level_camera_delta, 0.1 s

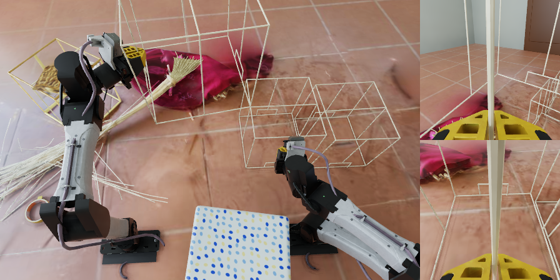R 257 776 400, -3 40 92, 100 -2 5, 3. L -185 479 538, 73 -6 69, 69 2 -73, 3. Camera 948, 0 87 49, 100 0 0

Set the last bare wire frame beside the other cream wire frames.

R502513499499501500497 L492580497492520500497
